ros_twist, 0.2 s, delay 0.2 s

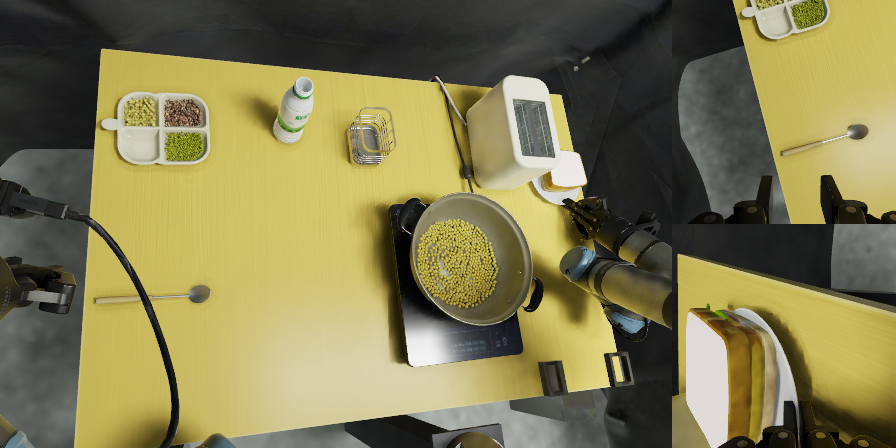R 561 -671 24, 72 17 -67, -65 -16 -75, 5. L 375 375 354, 25 -7 -96, -26 -97 0, 35. Camera 292 199 874, 24 -28 -93, -7 -96 27

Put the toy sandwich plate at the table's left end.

right_twist: {linear: {x: -0.002, y: -0.004, z: 0.077}, angular: {x: 0.09, y: -0.34, z: 0.00}}
right_gripper: {position: 0.000}
left_twist: {linear: {x: 0.000, y: 0.000, z: 0.000}, angular: {x: 0.00, y: 0.00, z: 0.00}}
left_gripper: {position: 0.035}
